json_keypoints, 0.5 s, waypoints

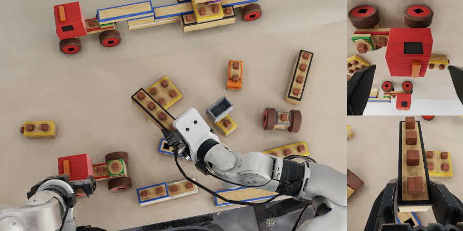R 319 -4 101, 64 54 -55, 63 -78 -3, 31. L 216 199 142, 39 -2 -92, -2 100 -3, 80. Camera 70 17 929, 31 -3 -95, -10 -100 0
{"right": {"points": [242.0, -69.0, 166.7, 302.5, 15.5, 101.5, 334.8, -24.3, 100.1]}, "left": {"points": [168.4, 201.8, 252.6, 214.8, 249.2, 140.9, 216.6, 149.8, 143.8]}}

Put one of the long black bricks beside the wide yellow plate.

{"right": {"points": [259.7, -18.4, 136.0, 322.3, 61.3, 71.0, 336.6, 47.3, 70.7]}, "left": {"points": [168.3, 201.8, 252.6, 214.6, 249.1, 140.8, 216.6, 149.6, 143.9]}}
